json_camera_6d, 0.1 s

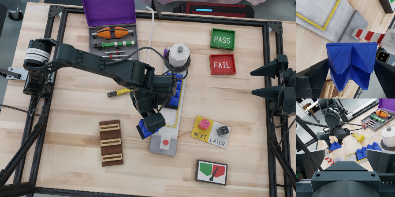R 308 -47 724, -94 1 34, 24 -70 68, 79. L 4 87 868, 15 75 64, 35 56 -75, 64. Camera 964, 0 -26 -97
{"right": {"position": [0.308, -0.047, 0.724], "rotation": [-0.242, -0.718, -0.652, 0.237, -0.696, 0.678], "gripper": 0.079}, "left": {"position": [0.004, 0.087, 0.868], "rotation": [0.924, -0.338, 0.179, 0.351, 0.563, -0.748], "gripper": 0.064}}

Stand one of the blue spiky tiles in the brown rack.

{"right": {"position": [0.308, -0.047, 0.724], "rotation": [-0.242, -0.719, -0.652, 0.237, -0.695, 0.678], "gripper": 0.080}, "left": {"position": [-0.024, 0.097, 0.857], "rotation": [0.984, -0.173, -0.053, 0.053, 0.559, -0.828], "gripper": 0.052}}
